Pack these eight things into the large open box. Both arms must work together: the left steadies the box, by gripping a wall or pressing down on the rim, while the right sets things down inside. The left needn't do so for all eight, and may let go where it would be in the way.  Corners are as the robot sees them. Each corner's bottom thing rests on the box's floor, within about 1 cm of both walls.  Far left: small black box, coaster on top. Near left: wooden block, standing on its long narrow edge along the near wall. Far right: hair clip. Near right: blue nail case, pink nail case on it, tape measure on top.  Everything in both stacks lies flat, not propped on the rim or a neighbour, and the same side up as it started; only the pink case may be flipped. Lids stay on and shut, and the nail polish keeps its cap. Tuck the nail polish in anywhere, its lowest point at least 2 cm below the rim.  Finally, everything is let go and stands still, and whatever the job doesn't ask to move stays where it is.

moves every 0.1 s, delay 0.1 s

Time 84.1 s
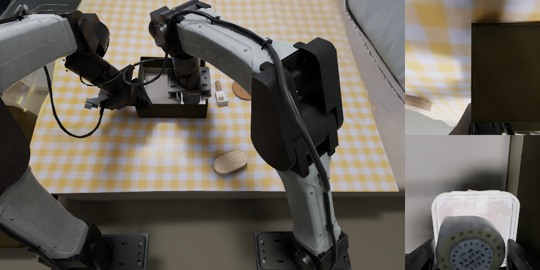C566 R491626329501600509600498504057 L465620319553585497497506600002

hold
R502500499
R502500499
R502489500501500500500
R502478500502500501500
R503459502504500502500
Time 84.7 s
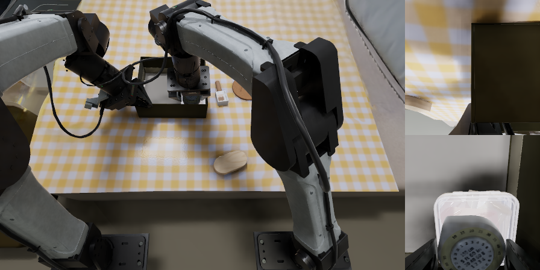C566 R491624330501600509600498504057 L465620319553585497497506600002

R504443502505500503500
R516439502507501504505
R530444500507502503505
R544470498505503501515
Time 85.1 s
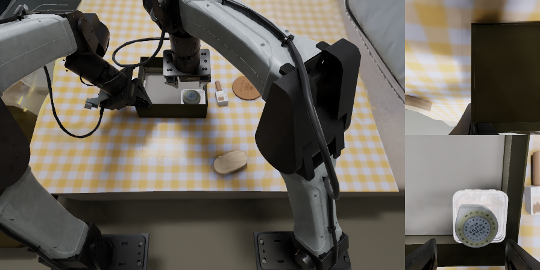C566 R492607331496598517600503505061 L465620319553585497497506600002

R550495499504504499512
R550516499503503498506
R530516506504501499500
R527511512507501500513
